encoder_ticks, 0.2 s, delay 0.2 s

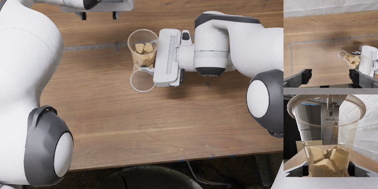R joints -17 36 23 -115 92 118 -105, 599 -38 164, 23 96 -18, 97 -23 0, 71. L joints 5 21 -23 -91 8 111 31, 641 93 339, -1 -1 -100, -9 -100 1, 76. Camera 4 39 1145, 43 -4 -90, -10 -99 0
1857,2456,2311,737,3092,3394,856,71,2107,2291,1790,1010,2141,3306,2403,76

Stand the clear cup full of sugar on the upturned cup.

1855,2453,2312,732,3094,3393,853,78,2107,2291,1790,1010,2141,3306,2403,78
